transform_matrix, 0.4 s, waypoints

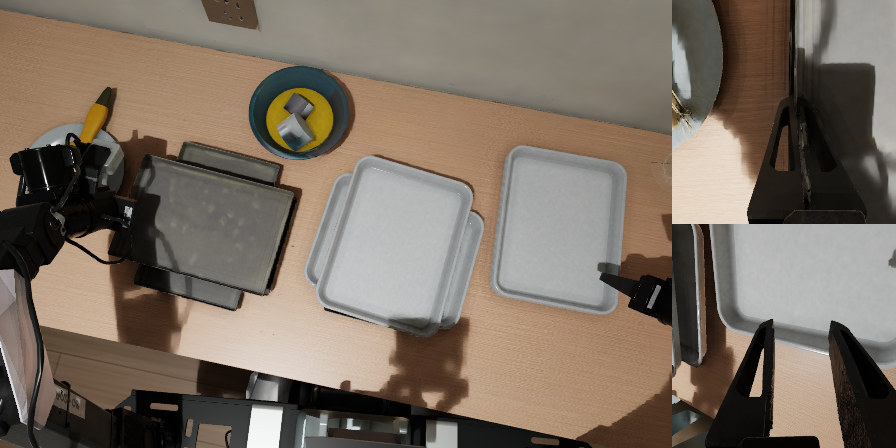R 295 -358 115, 40 48 -78, -9 -83 -55, 28. L 365 398 68, 39 -8 -92, -18 -98 1, 2. Camera 184 44 865, 21 2 -98, 8 -100 0
right matrix: 0.912 -0.090 0.399 0.295 -0.290 -0.829 0.477 -0.358 0.288 -0.551 -0.783 0.115; gripper: 0.028
left matrix: 0.903 -0.179 0.390 0.365 -0.161 -0.984 -0.079 0.398 0.398 0.009 -0.917 0.068; gripper: 0.002

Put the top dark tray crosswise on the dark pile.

right matrix: 0.913 -0.093 0.396 0.295 -0.290 -0.832 0.472 -0.358 0.286 -0.546 -0.787 0.115
left matrix: 0.893 -0.179 0.414 0.369 -0.159 -0.984 -0.081 0.398 0.421 0.007 -0.907 0.068; gripper: 0.000
